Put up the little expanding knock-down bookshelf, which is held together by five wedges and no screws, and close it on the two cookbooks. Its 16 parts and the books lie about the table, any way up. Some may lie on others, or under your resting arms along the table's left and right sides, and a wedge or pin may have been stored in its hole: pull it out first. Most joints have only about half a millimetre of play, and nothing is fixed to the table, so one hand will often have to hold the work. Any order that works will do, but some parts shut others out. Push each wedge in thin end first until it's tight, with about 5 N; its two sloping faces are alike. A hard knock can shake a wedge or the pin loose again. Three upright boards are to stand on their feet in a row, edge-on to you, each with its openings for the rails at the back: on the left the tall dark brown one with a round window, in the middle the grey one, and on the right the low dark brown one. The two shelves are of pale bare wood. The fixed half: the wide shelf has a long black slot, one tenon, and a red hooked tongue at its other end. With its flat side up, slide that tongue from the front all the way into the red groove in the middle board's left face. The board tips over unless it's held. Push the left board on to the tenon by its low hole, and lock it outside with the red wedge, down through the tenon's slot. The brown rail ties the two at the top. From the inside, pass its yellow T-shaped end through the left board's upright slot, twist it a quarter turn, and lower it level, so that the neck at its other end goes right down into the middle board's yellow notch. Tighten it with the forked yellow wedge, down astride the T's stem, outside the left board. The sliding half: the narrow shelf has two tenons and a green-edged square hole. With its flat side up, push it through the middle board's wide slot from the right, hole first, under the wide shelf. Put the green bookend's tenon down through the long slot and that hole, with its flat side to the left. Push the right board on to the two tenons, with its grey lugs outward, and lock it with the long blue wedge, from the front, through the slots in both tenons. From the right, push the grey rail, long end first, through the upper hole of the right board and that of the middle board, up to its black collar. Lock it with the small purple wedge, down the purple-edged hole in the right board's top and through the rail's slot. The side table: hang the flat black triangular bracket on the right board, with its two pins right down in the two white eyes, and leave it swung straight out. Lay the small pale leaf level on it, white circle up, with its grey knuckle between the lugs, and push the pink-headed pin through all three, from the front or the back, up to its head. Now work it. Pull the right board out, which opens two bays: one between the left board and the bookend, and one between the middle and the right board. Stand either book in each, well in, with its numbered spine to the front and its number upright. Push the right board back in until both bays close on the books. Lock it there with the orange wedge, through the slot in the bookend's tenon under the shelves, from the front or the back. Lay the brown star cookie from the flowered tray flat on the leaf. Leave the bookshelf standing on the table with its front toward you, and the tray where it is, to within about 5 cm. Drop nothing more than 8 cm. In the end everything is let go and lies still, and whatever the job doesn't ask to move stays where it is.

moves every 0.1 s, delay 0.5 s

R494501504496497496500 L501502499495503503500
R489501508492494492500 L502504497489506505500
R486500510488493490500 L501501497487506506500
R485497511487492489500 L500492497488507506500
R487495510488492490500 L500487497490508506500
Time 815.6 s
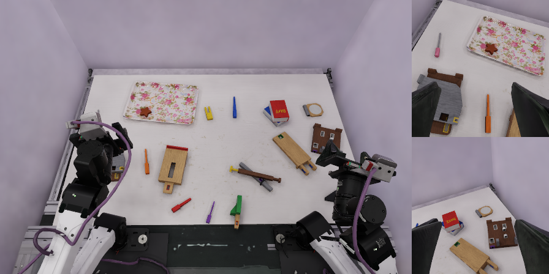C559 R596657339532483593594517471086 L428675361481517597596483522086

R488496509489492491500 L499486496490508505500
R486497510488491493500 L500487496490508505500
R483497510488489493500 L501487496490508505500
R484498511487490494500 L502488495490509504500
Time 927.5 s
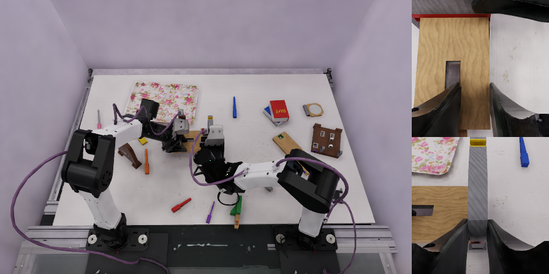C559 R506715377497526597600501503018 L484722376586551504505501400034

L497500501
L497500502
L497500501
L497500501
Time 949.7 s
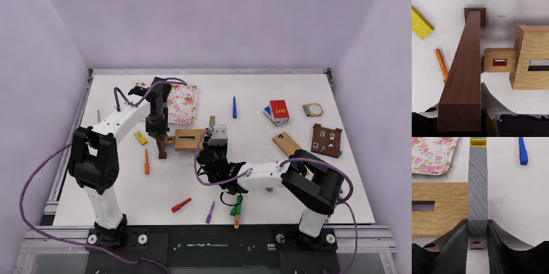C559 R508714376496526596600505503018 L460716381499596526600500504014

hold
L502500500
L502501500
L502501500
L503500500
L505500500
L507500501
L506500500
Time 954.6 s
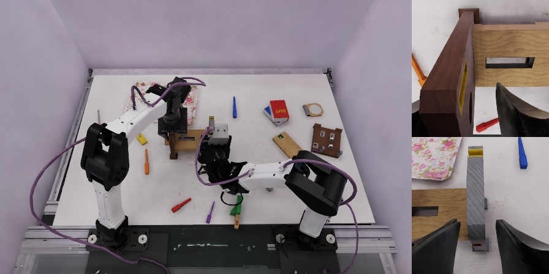C559 R507711376496524597600508503042 L472715382499596527600500503050

R523513470489505483500 L485474476492499505500
R521500483488504484500 L489477480492500503500
R520488493488503485500 L493479484492501501500
R523477501486502486500 L503477479495506499500
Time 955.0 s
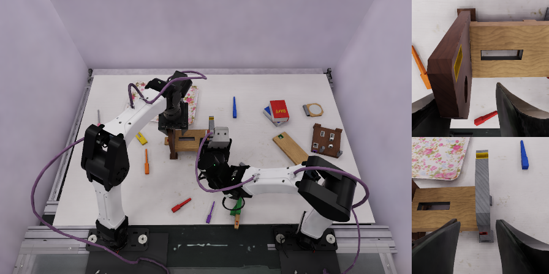C559 R506704368493523597599511505042 L474706382500596529600499503050

R525472507485500489500 L510480472497511497500
R532478511482499489500 L509488459500515500500
R536485511480498488500 L506485452505518500500
R529496506481497487500 L498485461506515501500
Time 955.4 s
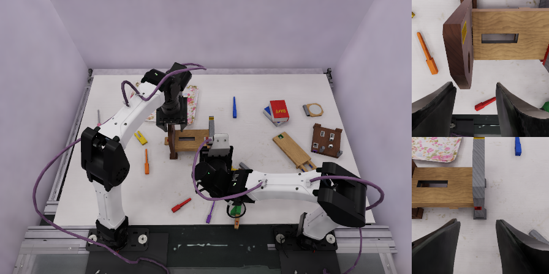C559 R508703360496531595600502504042 L474698380500596527600499504050

R529498504481496489500 L495487470508513500500
R531498503481495490500 L494494476508511501500
R534495505481495492500 L492504475505511503500
R537488506483495496500 L493505472506512503500
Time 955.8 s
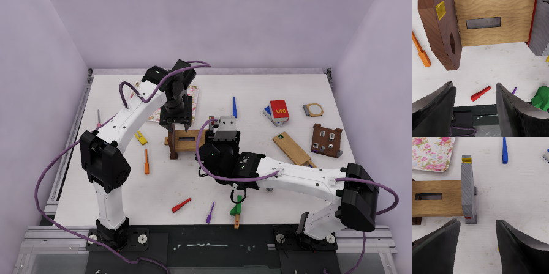C559 R516688365499540592600501500042 L480693371506596527600495493050

R536487503483494498500 L492502473508513503500
R532492501484493498500 L490503476508512503500
R532492499484493500500 L489504476509512503500
R532493497485492501500 L488507476510512502500
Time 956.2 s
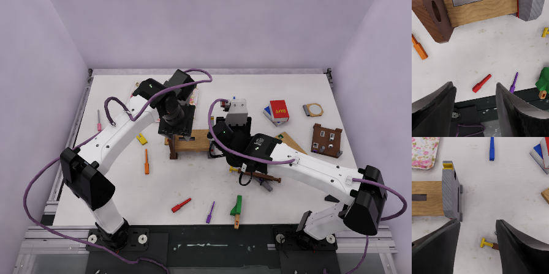C559 R523684368501549587600498500042 L481688363513594533598492483050

R526497495486492501500 L488510480508510503500
R528494492488491502500 L487512479509511503500
R527493490489489504500 L487513479510512502500
R522497491490490503500 L488516483508510503500
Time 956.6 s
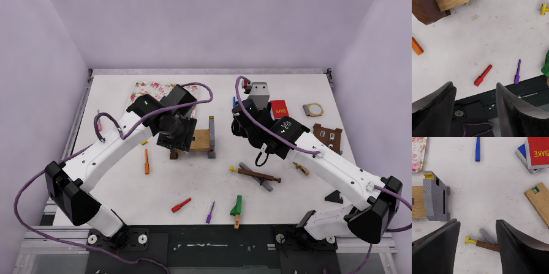C559 R536675372499558582600502500042 L482687352519591536595492471050

R524494488492490504500 L487516481508511502500
R522492485493488504500 L488517483510511501500
R517496488493489503500 L488520486508510503500
R522494486496490502500 L487521484508511503500
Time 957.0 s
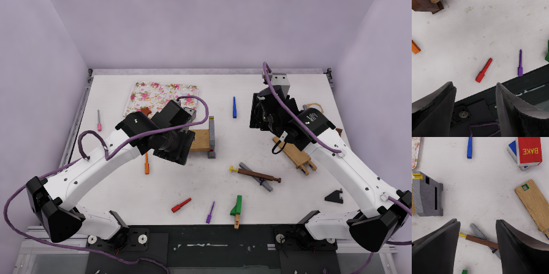C559 R547671372494563578600507501042 L480689343525588540591492460050

R521494483497488502500 L488521487509510502500
R520497484497489501500 L488524489508509502500
R527500483498493499500 L488524488508510502500
R525505483498494497500 L490522492508509501500
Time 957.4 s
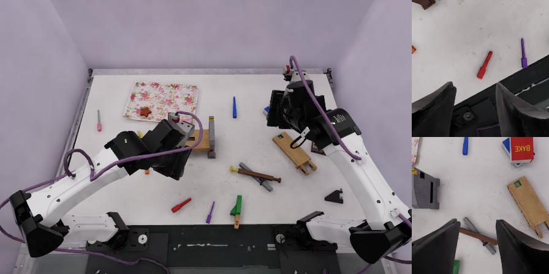C559 R558666370490563577599513503042 L478693335532585542586492450050

R532509483499497495500 L491526491508510502500
R525514487497497496500 L492523494507508503500
R524524489494498493500 L492524495507508502500
R524532492493499492500 L493526495507508501500
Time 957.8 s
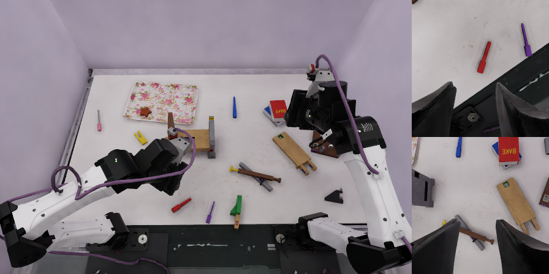C559 R566661367486560579599514506042 L477697329537582542581493442050

R530539492492502490500 L492531492508510501500
R522533497492500493500 L492536490508511501500
R510519503495498496500 L493536492507511501500
R500509507497495498500 L494536494507509501500
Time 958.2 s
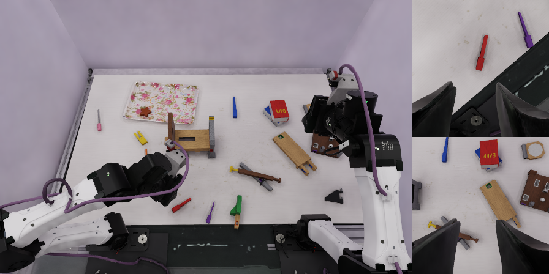C559 R578658362492554584599510503042 L475701325543579542576493435050

R497510508496495500500 L495526499506506502500
R497510507496496500500 L498523501505505502500
R496511506495496501500 L498520505504504503500
R496511506495497501500 L498523505504503503500
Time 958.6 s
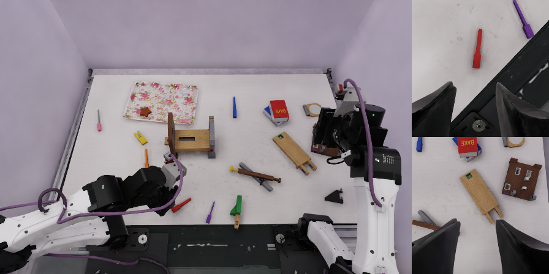C559 R586665357501557582600501497042 L474709320550576541569494428050

R497509505496497501500 L497523503503504504500
R498506502498498501500 L497520503503503503500
R498501500 L497519503503503503500
R499498499 L497519502503503503500
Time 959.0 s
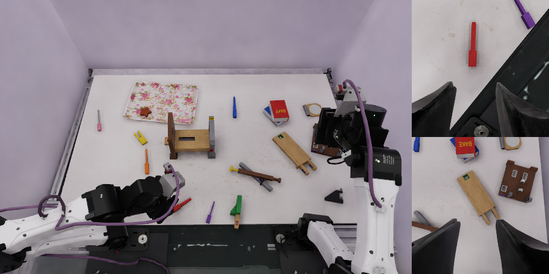C559 R587665358502557582600499499042 L473715317554574539564494423050

R500497499 L497519502503504503500
R501498499 L497517502503503503500
L497514502503503502500
L496512502502502502500
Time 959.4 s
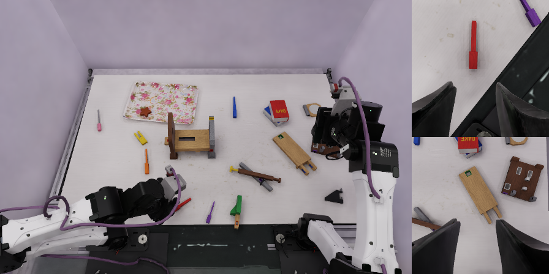C559 R586668359499560580600500502042 L473719317554574539563496422050

L496511502502502503500
L495511502502502503500
L495511502502502504500
L495511502502502504500
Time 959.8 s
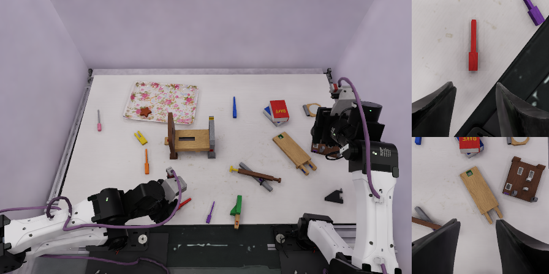C559 R586668359498560580600500502042 L474722317554574539562496422050

L495510501502502504500
L497506501501501502500
L499503502
L500501502
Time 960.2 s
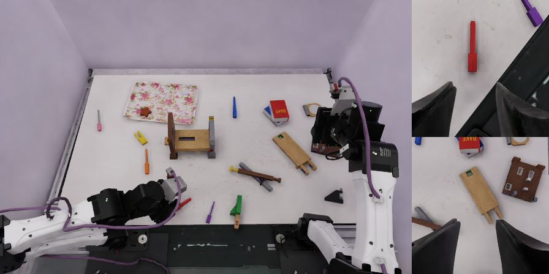C559 R586668359498560580600500502042 L474722317555574539562496421050

hold
hold
hold
hold
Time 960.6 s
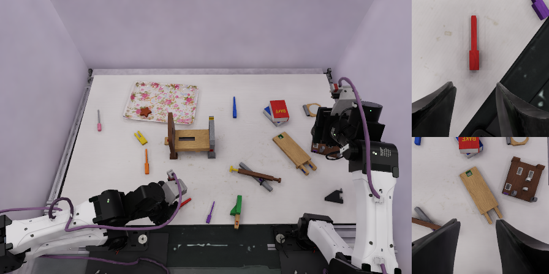C559 R586668359498560580600500502042 L473724317554575539560499420050

hold
hold
hold
L509505505501500498480
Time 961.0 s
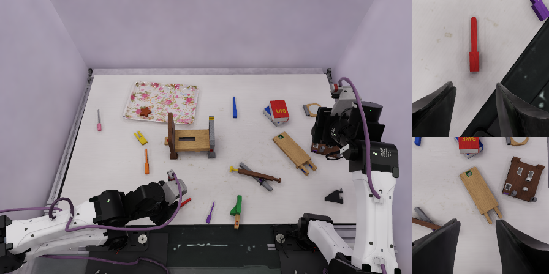C559 R586668359499560580600500502042 L473724318554574539559499420050

L516509509502501496480
L519510510503501495485
L516510509502501496500
L514506506502502496500
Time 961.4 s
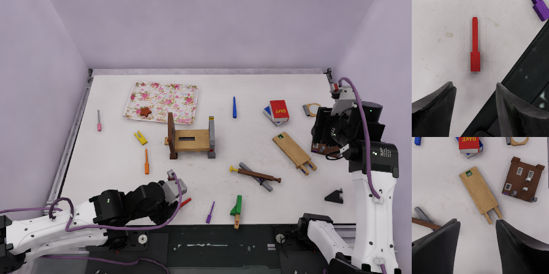C559 R586668359499560580600500502042 L473724318554574539560499420050

L511506505501501497500
L508507503
L506504502
L505503502500501499500
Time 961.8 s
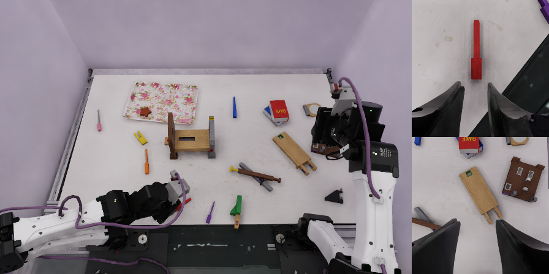C559 R586668359499560580600500502042 L475729320553575540561499420030

L505503501
L504505501
L504506501500502500500
L504504501
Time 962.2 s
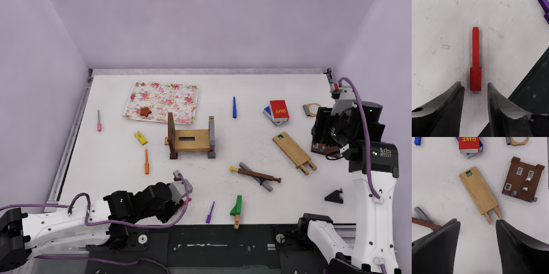C559 R586668359499560580600500502042 L477732321553574540561499421030

L504501501
L504499500
L503498499
L503497499
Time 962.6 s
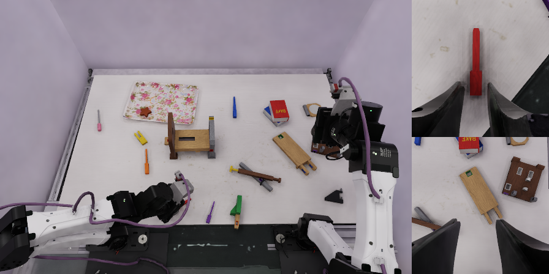C559 R586668359499560580600500502042 L477734321553575540561499421030

L503498499
L502499499
L502499499
hold
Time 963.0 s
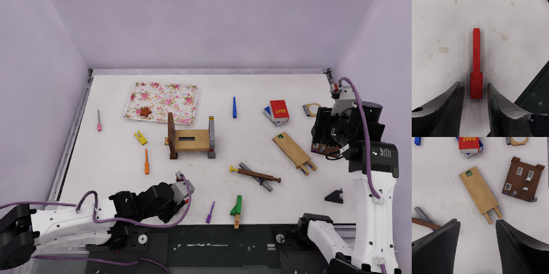C559 R586668359499560580600500502042 L477736322552575540561500421030

hold
hold
L500500499500500500470
L500500500500500500470
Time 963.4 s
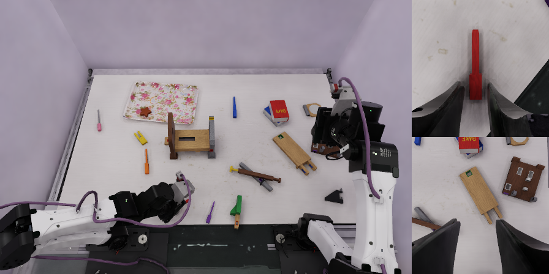C559 R586668359499560580600500502042 L478736322553575540560500420030

L500500500500500501482
L499500500500500501488
L500499500500500500488
L500498501500499500488
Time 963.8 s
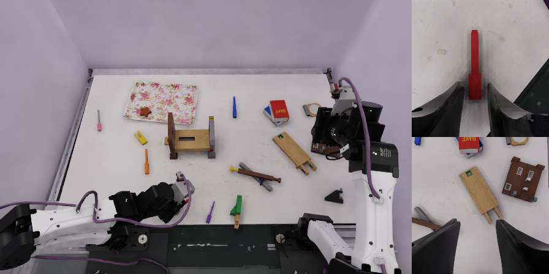C559 R586668359499560580600500502042 L478735322553575539560499420025

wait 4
L494490495496499503490
L489481489493498506490
L490467489490495506490
L494457489488492504490
L496454493487489503490
L495455495486487504490
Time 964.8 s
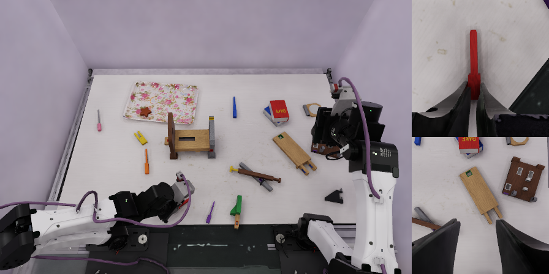C559 R586668359499560580600500502042 L477736322553575539560499420013

L495458499485486504490
L495459503485484505490
L496461506485484503490
L497462507485484502490
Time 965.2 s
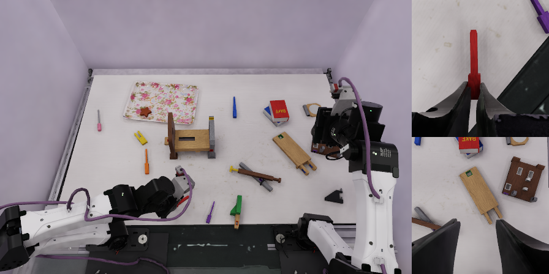C559 R586668359499560580600500502042 L477722320550579537563496423013

L496465509485483501490
L497466510485483500490
L497468513486483499490
L497470515486483498490
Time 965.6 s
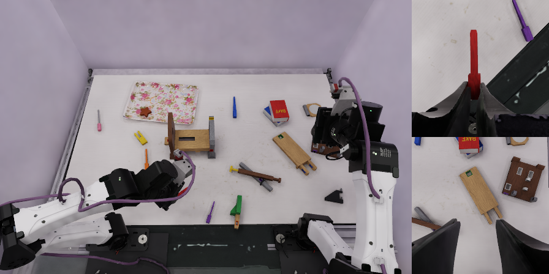C559 R586668359499560580600500502042 L478710322544583535572490431013

L496473517486483498490
L496473519485483497490
L494474521485482496490
L493475524485481495490
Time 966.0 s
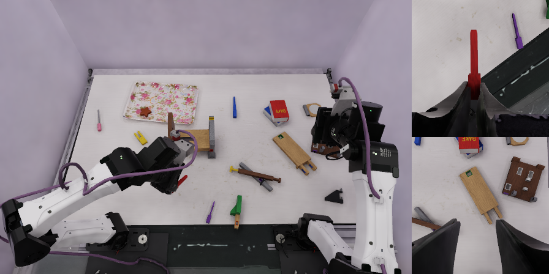C559 R586668359499560580600500502042 L479698328538587532582484445013

L489478526485480494490
L488479528485480493490
L490485519487485494490
L488488519488485493490
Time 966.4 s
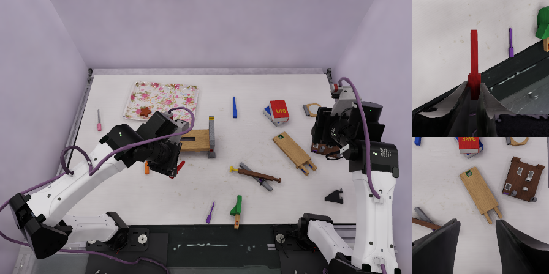C559 R586668359499560580600500502042 L478689336535589529590477462013

L486489520488484492490
L487489518490485492490
L484490522489484491490
L483492521488483490490
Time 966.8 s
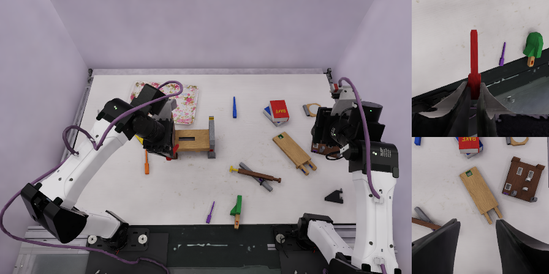C559 R586668359499560580600500502042 L474682349533590527594470487013

L486492517490486491490
L482495519489484490490
L482496517488483488490
L477497520487479486490
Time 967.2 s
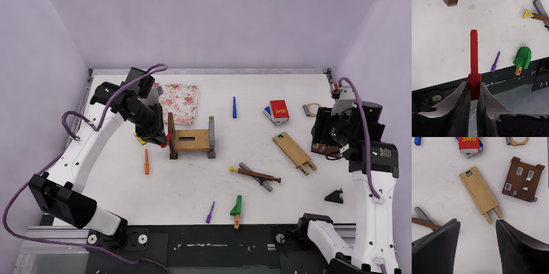C559 R586668359499560580600500502042 L469680357534591525593464503014

L475499522486477485490
L480501517485478484490
L483500516485478483490
L487501513485479483490
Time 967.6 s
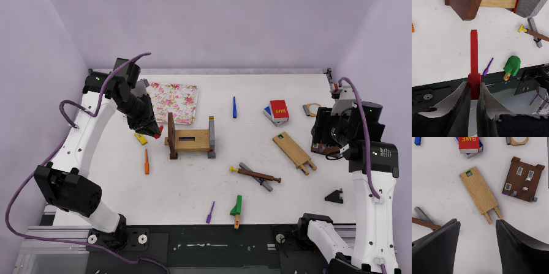C559 R586668359499560580600500502042 L463679364536590524590460519014

L489501512485479483490
L493501510485480483490
L495501509485480483490
L498502508485481483490
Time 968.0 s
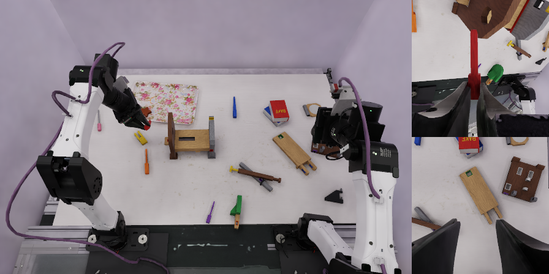C559 R586668359499560580600500502042 L453681371540589522578455543014

L499503507485482483490
L501505507485482483490
L503507506484483483490
L505510506483483483490
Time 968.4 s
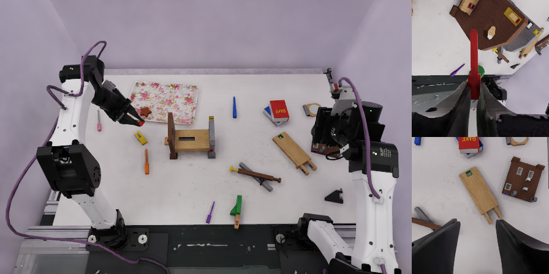C559 R586668359499560580600500502042 L448684376546587520562453563014

L506510508483483482490
L508511508482482482490
L509511509481481481490
L513512509480481481490
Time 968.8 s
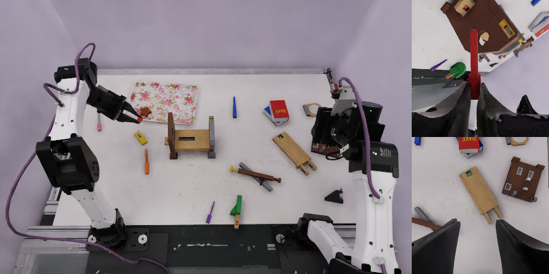C559 R586668359499560580600500502042 L446685379552583519545454577014

L516513509478480480490
L521515508477481480490
L525517506477483479490
L531518503478486481490
